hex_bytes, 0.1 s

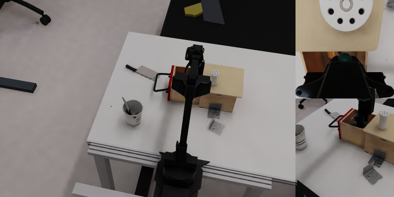R 160 1025 882, -1 100 0, -21 0 -98, 24. Camera 1118, -1 79 62, 100 1 0

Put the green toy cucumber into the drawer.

801803829800800800FFF
